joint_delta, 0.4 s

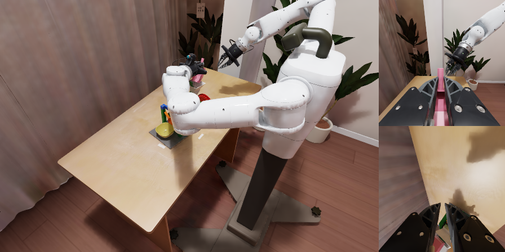R joints 66 -32 -97 -103 -137 10 -18, 469 -320 221, 55 35 -76, -83 9 -56, 10. L joints 13 -62 2 -76 -74 -5 -36, 491 -147 305, 8 -99 -15, -100 -8 -2, 12. Camera -54 745 856, 41 -59 -69, -82 -57 0

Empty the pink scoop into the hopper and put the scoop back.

R500500500500500500500499 L563516476517479389464488
